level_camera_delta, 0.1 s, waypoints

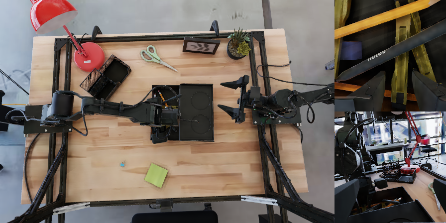R 201 767 196, -98 -4 20, 20 11 97, 80. L -30 949 121, 18 98 3, 15 0 -99, 27. Camera 970, 0 98 17, 100 0 0

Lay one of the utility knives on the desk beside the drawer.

R500500500500500500500 L500500500500500500473
